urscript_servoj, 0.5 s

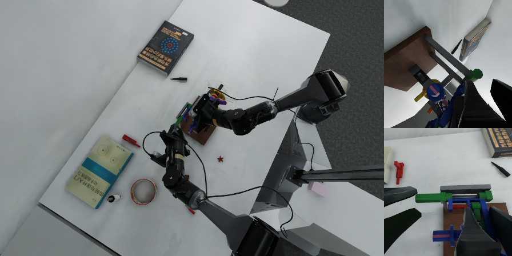R joints 49 119 -100 -46 52 78, 439 14 162, 71 -5 -71, -9 -100 -2, 26. L joints -3 110 -73 -79 45 -19, 464 110 165, 47 -73 -50, 70 -4 71, 28. Camera 321 237 876, 13 -22 -97, -87 -49 0
servoj([0.8543, 2.0776, -1.7396, -0.8043, 0.9161, 1.3571]) # right
rq_move(183) # right
servoj([-0.0464, 1.9219, -1.2792, -1.3862, 0.7881, -0.3304]) # left
rq_move(178) # left

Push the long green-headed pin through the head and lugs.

rq_move(216) # right
servoj([-0.0086, 1.8822, -1.2502, -1.3436, 0.8278, -0.3470]) # left
rq_move(179) # left
